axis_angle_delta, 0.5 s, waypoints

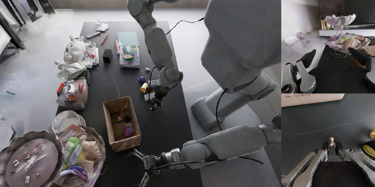R 266 -92 34, 17 -4 -98, -17 -99 1, 19. L 535 208 180, 95 -15 -26, -14 -99 3, 100. Camera 502 323 894, -20 -52 -83, -94 35 0

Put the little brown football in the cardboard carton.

right position: 7.5 1.7 12.8; rotation: 0.16 -0.95 0.26 1.5; gripper: 0.1
left gripper: 10.0
